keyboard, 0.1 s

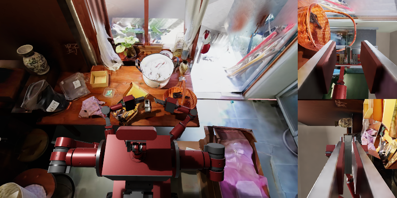R 77 1098 631, -94 1 35, 1 100 0, 8. L -38 1099 647, 93 1 36, 1 -100 1, 28. Camera 1350, 1 86 51, 100 -1 0

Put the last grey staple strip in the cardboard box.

R> a10 f1 w5 x8 L> d6 w3
